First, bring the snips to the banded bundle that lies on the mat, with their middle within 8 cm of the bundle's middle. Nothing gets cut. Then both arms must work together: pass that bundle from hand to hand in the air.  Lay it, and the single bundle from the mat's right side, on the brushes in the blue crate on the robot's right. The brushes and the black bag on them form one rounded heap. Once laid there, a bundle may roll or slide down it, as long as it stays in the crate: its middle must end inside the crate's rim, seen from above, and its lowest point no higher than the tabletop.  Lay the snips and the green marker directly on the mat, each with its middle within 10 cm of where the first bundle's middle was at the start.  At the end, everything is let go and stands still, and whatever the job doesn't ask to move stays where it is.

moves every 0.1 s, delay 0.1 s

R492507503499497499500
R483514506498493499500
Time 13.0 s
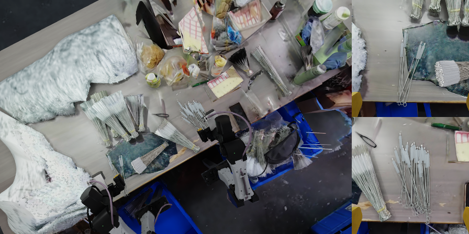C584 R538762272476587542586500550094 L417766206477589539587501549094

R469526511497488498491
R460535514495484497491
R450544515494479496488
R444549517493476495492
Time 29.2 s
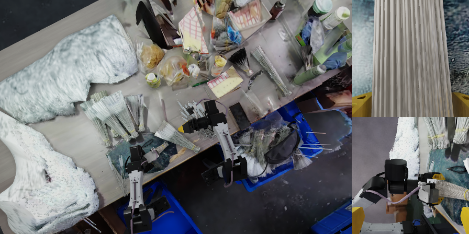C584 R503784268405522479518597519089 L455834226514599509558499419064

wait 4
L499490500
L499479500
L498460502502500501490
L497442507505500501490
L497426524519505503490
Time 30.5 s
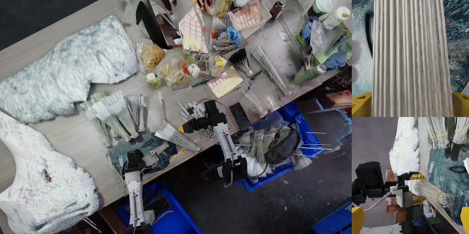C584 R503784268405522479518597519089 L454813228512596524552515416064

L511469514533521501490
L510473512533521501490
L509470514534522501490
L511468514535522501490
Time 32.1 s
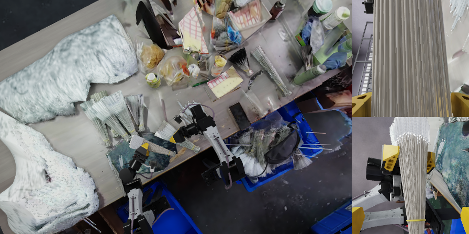C584 R491785254411523459515597521089 L461793249553508584499600492064

R494499491501496501500 L503488499504506498490
R497500495 L500488499502504499490
R497500495 L499487500503502500490
R497500495 L498487501504501500490
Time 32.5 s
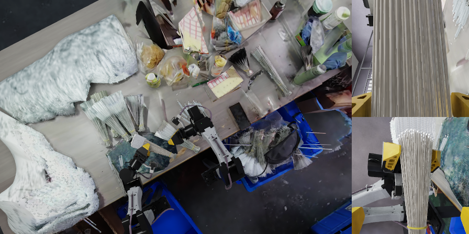C584 R490784253413523457514596523089 L463793248558505581500600494064

R497500495 L497487501504501500490
R498500496 L498488501503501501490
R499500497 L498491502
L499490503503500501490
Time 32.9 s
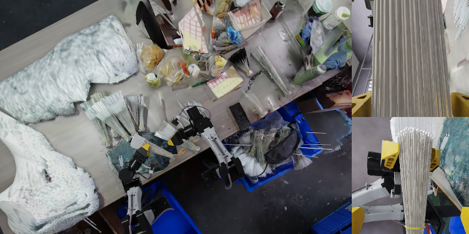C584 R489784252413523456513596523089 L463792248559504581501600494064

L499488503504500502490
L498489503504500502490
L499492501
L500495500
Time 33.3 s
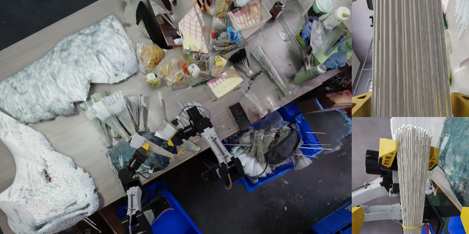C584 R489784251413523456513596524089 L463791248559503581501600495064

L500497500
L500497500
L500498500
hold
hold
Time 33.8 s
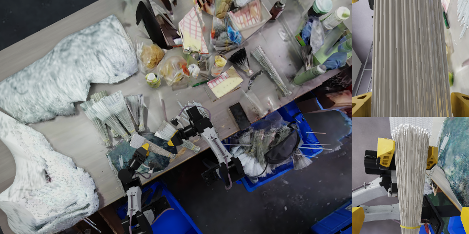C584 R489784251413523456513596524089 L462790248559503581500600496064

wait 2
R492503497
R485506494
R477510485495501497500
R472512480491502494500
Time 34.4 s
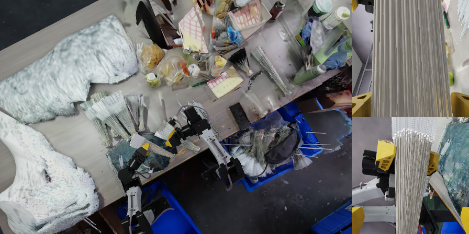C584 R485785251413521456507594532090 L462790248559503581500600497064

R471513478487504491500
R473517480485505489500
R479517486485506488500
R484516491488507489500
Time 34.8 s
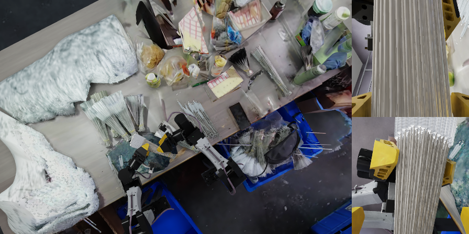C584 R474787244414519453503595532090 L462790248559503581500600497064

R488514496491507491500
R489514498493506492500
R493513501495505493500
R497513503496505494500
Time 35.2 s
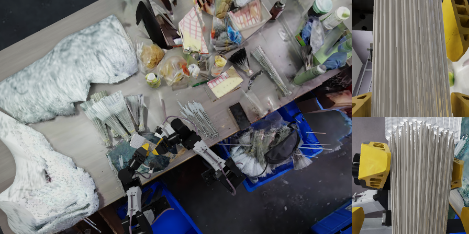C584 R469787241414520453508596526090 L462790248559503581500600497064

R498513505498505495500
R499512505498504495500
R499512504499504496460
R499512504499504496460
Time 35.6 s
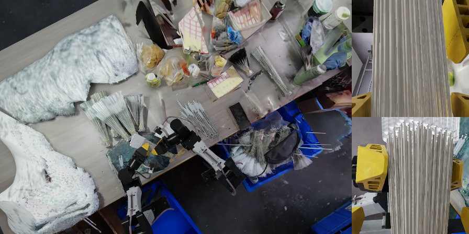C584 R469788241414521454510596525079 L462790248559503581500600497064

R499511503499503496460
R500507502499501498460 L500502500
R500506502499501498460 L500502500
R500506502499501498460 L500502500
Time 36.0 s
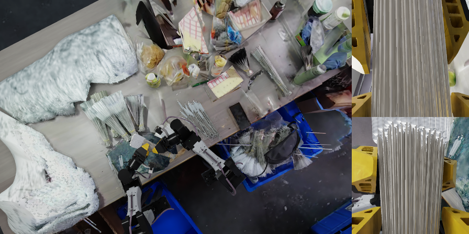C584 R469789241413522455511596524054 L462789248559502581499600498064

R500506502
R500506502
R500505502
R500504501
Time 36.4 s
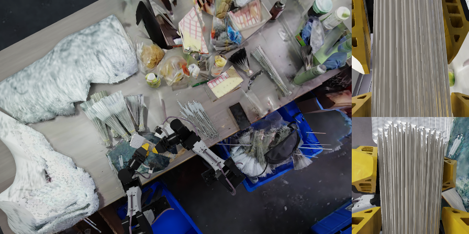C584 R469789241414522455512596524054 L462789248559503581500600497064

R500504501
R500504501
R500504501
R500504501
R500504501
R500503501
R500503501
R500503501
R500503501
R500503501
R500503501
R500503501
R500503501 L500500500500500500531
R500503501 L500500500500500500531
R500502501 L500501500499500499523
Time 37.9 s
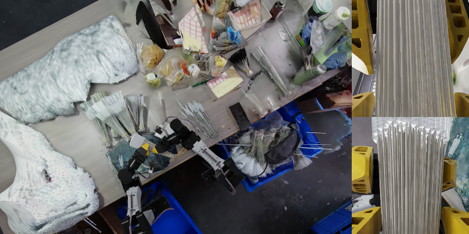C584 R469791241414522455513597523054 L462789248559502581499600498082

R501494500 L500503500
R501493500 L500503500
R501493500 L500503500
R508492508503503502490 L494502491497499498500
R515491515506505502490 L488502483497499496500
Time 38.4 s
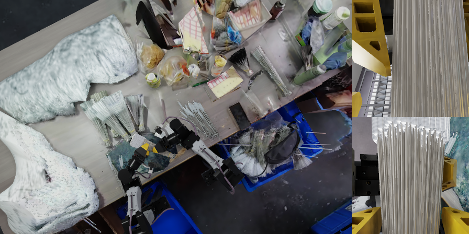C584 R469792241414523455515596522054 L462789248559502581500600497094

R528487528511509502490 L476499471494498493500
R538485543516513503490 L465498464492496489500
R548480552523515505490 L461497473487492483500
R553464547530511510490 L467510483477492475500
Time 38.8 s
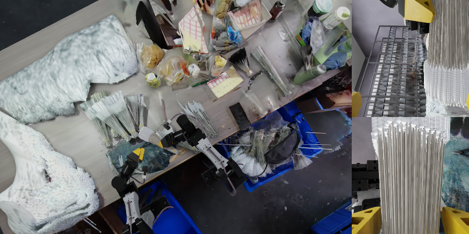C584 R479798251412535469530593519054 L452784242554500584504600498094

R557451539535507512490 L469512498473489471500
R559446537538505512490 L467500510477486473500
R560446534540504509490 L466493516480482475500
R561444534542504508490 L462496516478479475500
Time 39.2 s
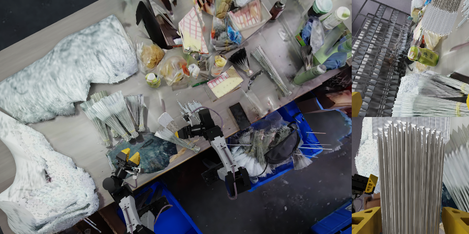C584 R500798263411545490541588525054 L444785240547508588529593477094

R562444531544503505490 L462498513478477475500
R563446530544503502490 L461498510479476476500
R564451528543503499490 L463498506479475476500
R566454527542503496490 L464499502479474476500
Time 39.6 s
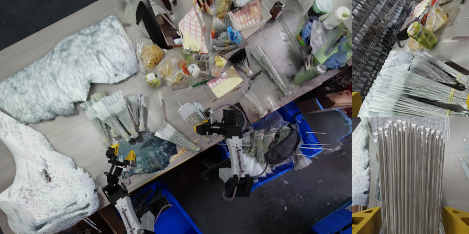C584 R528794273417553516555575537054 L432781245530521593559573465094

R567458525541503492490 L466498498479473477500
R568462525540503490490 L467498494479473478500
R569469521536503488490 L469497489480472479500
R571475518532503487490 L470497485481472480500
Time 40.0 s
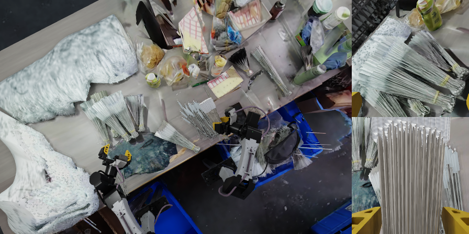C584 R554792278429559538570556545054 L424778245513538592582548469094

R571480514530502485490 L474497480481471481500
R572482511528502484490 L476497476481470481500
R572486506526501483490 L480496471481470482500
R572489503524501483490 L481495468481469483500
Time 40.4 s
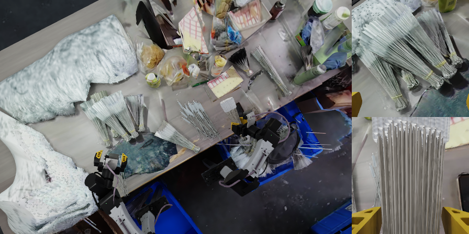C584 R577795278443565551582537544054 L419775239500553585595527483094

R571492499522501482490 L485495463481469484500
R571493497521501482490 L487494459481468485500
R571495493520501481490 L491493453481468487500
R572497491520501481490 L494492450481467488500
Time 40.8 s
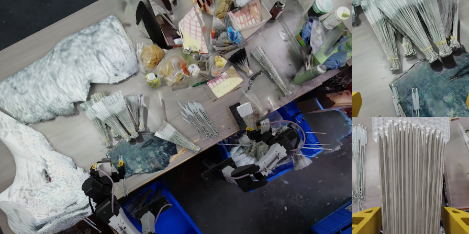C584 R604803271460571558590518540054 L417770226488573567599506511094

R569500484518501481490 L495493453483470491500
R567502479517500481490 L495494458485473492500
R563504474516500481490 L495499466487478494500
R562506471515500481490 L495501473489482494500
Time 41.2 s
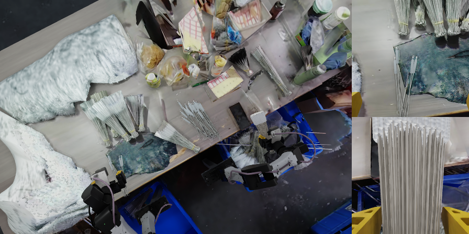C584 R625813259474574561593504536054 L418765211479585549593501537094

R559511471514500481490 L494506483491488496500
R558516472513499481490 L494509491494492497500
R546528482513499484490 L495512495494496496500
R537538491513498487490 L496513496494497496500
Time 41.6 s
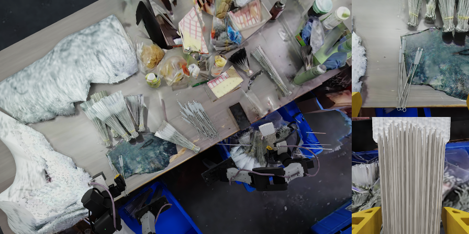C584 R641827244486577562594490534054 L418763207476586544588501547094

R521540503513498492490 L497513497494498496500
R507541509513499497490 L497513497494498496500
R503529512513500498490 L497510498496499497500
R505517513513500498490 L498507499497499498500
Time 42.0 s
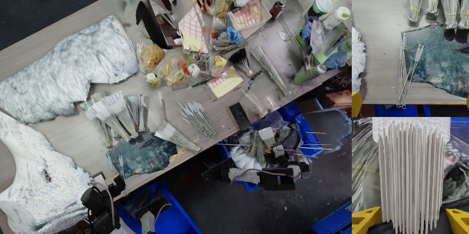C584 R647847240490578562592483536054 L417765206477588541587500549094

R507505514513501498490 L500504499
R509502513513501498490 L500503499
R506505510510501499490
R505509508508501499490
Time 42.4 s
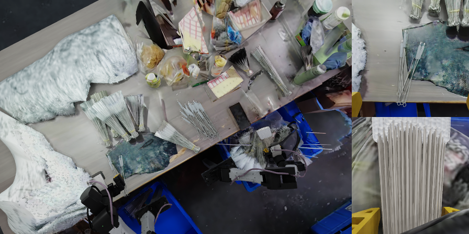C584 R647852242490575566592481535054 L417766206477589539587500549094

R505506506507501499490
R504504505505501499490
R504503504504501499490
R503503504504501500490
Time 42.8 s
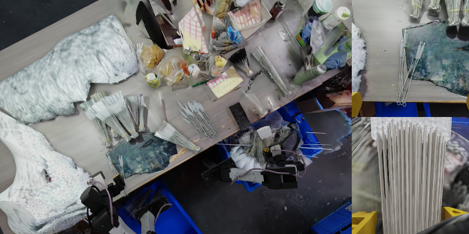C584 R647853243491573568592479534054 L417766206478589539587500549094

R503503503504501500490
R503503503504501500490
R502503503504501500532
R501503502502500500532
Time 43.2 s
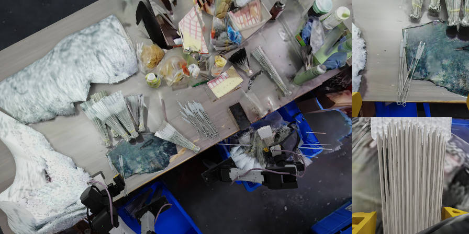C584 R648854243492572569591478534057 L417766206478589539587500549094

R500502502502500501525
hold
hold
hold
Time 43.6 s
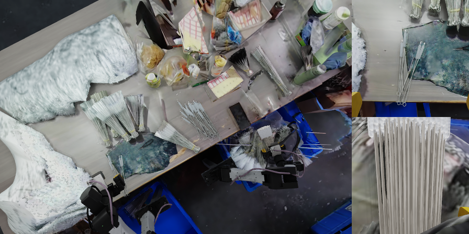C584 R648854244492571570592477533084 L417766206478589539587500549094

hold
hold
hold
R502499500
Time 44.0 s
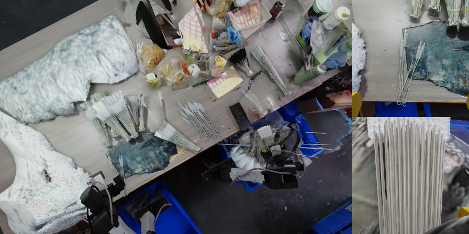C584 R648854244492570571592477533085 L417766206478589539587500549094

R502499500
hold
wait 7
R504490497
R508481495
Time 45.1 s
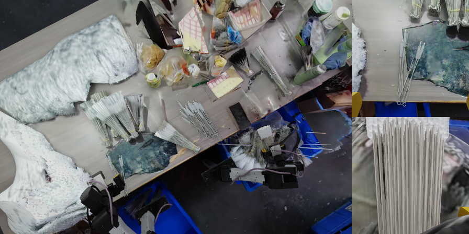C584 R648854244491570570592478533085 L417766206478589539587500549094

R512467492
R517456490
R517438491501501495500
R516423493501501492500
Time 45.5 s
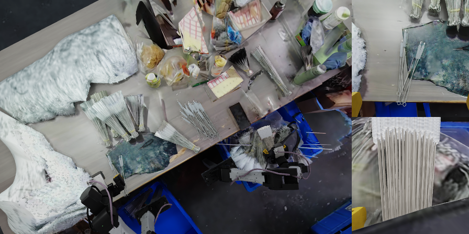C584 R649850242487570570593484534085 L417766206478589539587500549094

R507414504500499492500
R497414513499497493500
R478433531496494496500
R464450547493492499500
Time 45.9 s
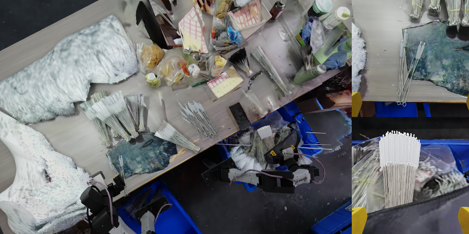C584 R650825241487572568592482536085 L417766206478589539587500549094

R451464556491491503506
R444471554489493506506
R439476548488494507505
R436477545488495506500
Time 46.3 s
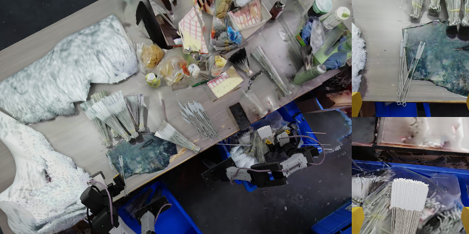C584 R636814261477577559585486551091 L417766206478589539587500549094

R433478539488496504500
R430478534488497503500
R427479527488497502500
R426480523489498502500
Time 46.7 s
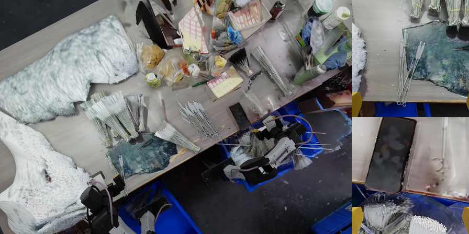C584 R615809276468583546578495563092 L417766206478589539587500549094

R424482518489498501500
R424483515489498500500
R422485508489499499500
R423487503490499498500
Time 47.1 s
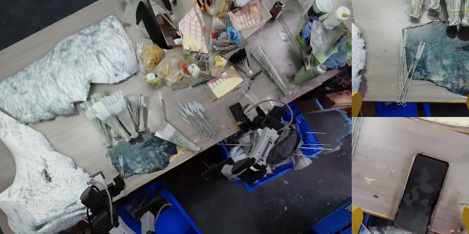C584 R590804286465588533570502571092 L417766206478589539587500549094

R423490494491500497500
R423493487492500497500
R425497479493500496500
R428499475495501496500
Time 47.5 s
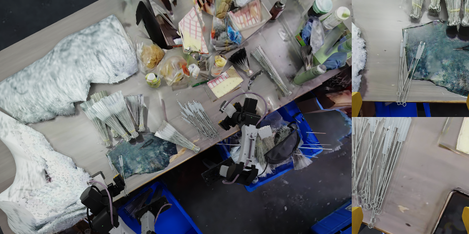C584 R563802286465592520562507578092 L417766206478589539587500549094

R431501470497501496500
R433503467498502496500
R436506463499502496500
R438509460500502497500
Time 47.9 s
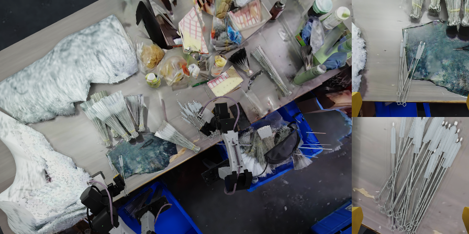C584 R540804279468594514556506583092 L417766206478589539587500550094

R443512457501503498500
R446513455502503499500
R455512458502504499500
R463510463502505499500
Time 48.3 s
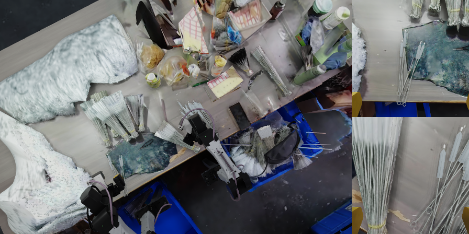C584 R515809265471595513548503588092 L417766206478589539587500550094

R474507472502506500500
R481505479502506500500
R492503487501506500500
R499501493501506500500
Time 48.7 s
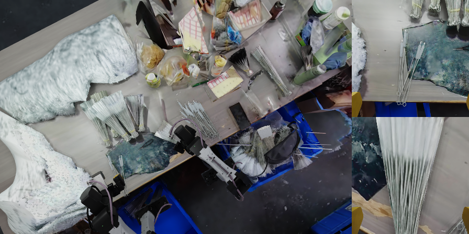C584 R504812256471595514547502588092 L417766206478590539587500550094

R503501497501505500500
R503501497501503500500
R502501496
R502501495
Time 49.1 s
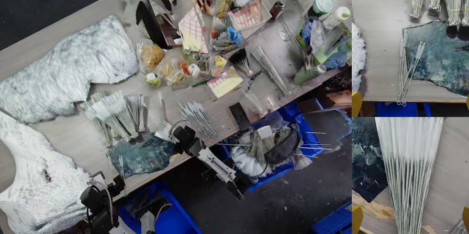C584 R504812256472595515550501586092 L417766206478590539587500550094

R501500496
R500497498
R500496500
R500497500
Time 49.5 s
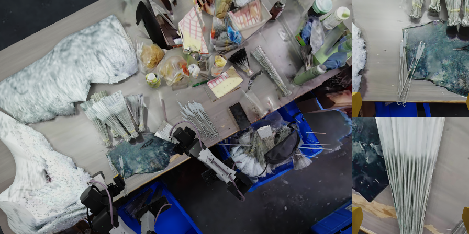C584 R504813255473595515551501586092 L417766206478590539587500550094

hold
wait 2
R501508500498500497500
R502515499496500493500
R504527499492500487500
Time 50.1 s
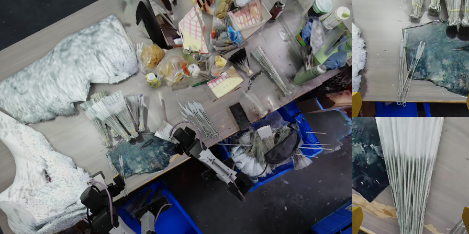C584 R504813255473595516551501586092 L417766206478590539587500550094

R505537498489500482500
R503540501491500485500
R498538504495500490500
R497531504498500495500
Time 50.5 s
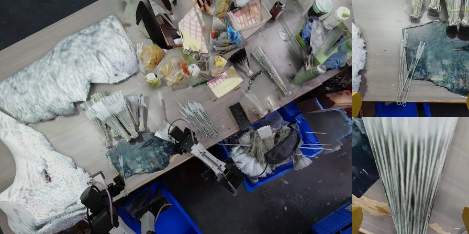C584 R506824253488599505551502586092 L417766206478590539587500550094

R500528501498500496500
R503524498498500497500
R503522498498500497500
R503516497498500497500
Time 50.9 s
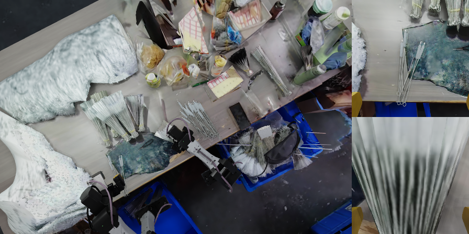C584 R505832255490599506551501586092 L417766206478590539587500550094

R503512498498500497500
R502508498498500498500
R502507499498500498500
R502507498498500498500
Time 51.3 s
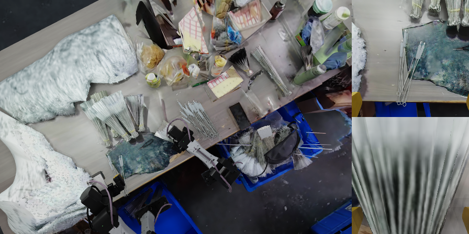C584 R505834254490599505551500586092 L417766206478590539587500550094

R502507498498500498500
R502506499498500498460
R501504499499500499460
R501502500500500499460
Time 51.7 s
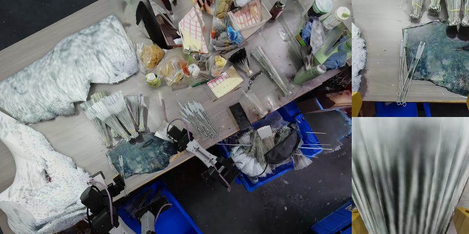C584 R505835254491600504551501586074 L417766206478590539587500550094

R501502500499500499460
R501501500499500499460
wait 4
R500490500
R500479500
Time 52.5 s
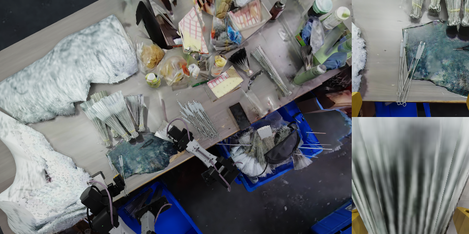C584 R505835254492600504552501586074 L417766206478590539587500550094

R499459502
R495441504502500503490
R504427517506502506490
R512416529509503511490
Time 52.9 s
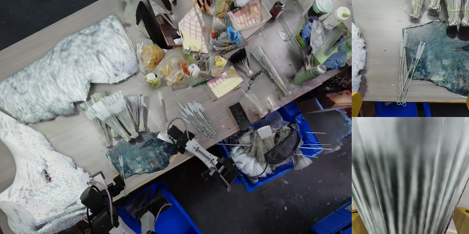C584 R510828250502600495552503586075 L417766206478590539587500550094

R530420540511505512490
R546431544511505511490
R557444540510504508490
R561449537510502507490
